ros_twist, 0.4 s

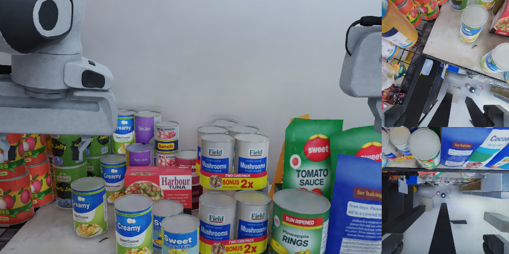R 330 -256 321, 2 -1 -100, 0 -100 1, 78. L 411 246 257, 10 17 -98, 34 -93 -12, 78. Camera -88 29 421, 97 0 -24, 0 -100 0

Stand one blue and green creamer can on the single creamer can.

right_twist: {linear: {x: 0.000, y: 0.000, z: 0.000}, angular: {x: 0.00, y: 0.00, z: 0.00}}
right_gripper: {position: 0.078}
left_twist: {linear: {x: 0.093, y: -0.006, z: -0.057}, angular: {x: 0.18, y: -0.21, z: 0.15}}
left_gripper: {position: 0.078}
